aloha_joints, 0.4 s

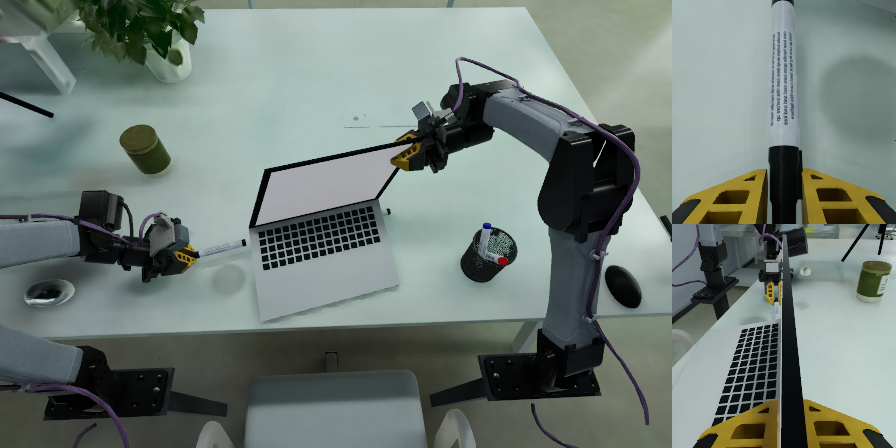R joints 13 130 109 -72 -80 -93, 388 -144 193, -23 96 -18, 97 23 0, 5. L joints 2 92 35 -20 46 71, 260 292 33, 18 -71 -67, -96 -27 2, 12. Camera -71 -2 720, 50 -3 -86, -4 -100 1
[0.042, 1.601, 0.612, -0.355, 0.807, 1.233, 0.13, 0.221, 2.269, 1.908, -1.258, -1.389, -1.617, 0.06]

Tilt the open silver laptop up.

[0.042, 1.601, 0.612, -0.355, 0.807, 1.233, 0.00, 0.226, 2.257, 1.922, -1.245, -1.405, -1.663, 0.00]
